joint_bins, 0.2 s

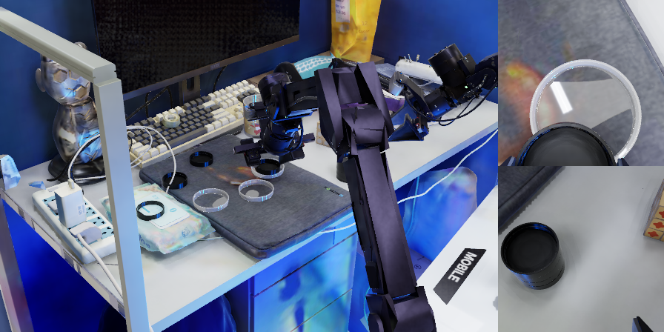R joints 2 60 26 -7 -19 -15, 301 -237 105, 69 35 -64, 43 -90 -3, 71. L joints -36 128 102 -28 -1 1, 470 -18 68, 46 -32 -83, -57 -82 0, 52. Camera -198 897 725, 53 -68 -51, -79 -62 0

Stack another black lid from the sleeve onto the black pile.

87 107 115 122 85 102 209 117 123 120 130 127 128 121
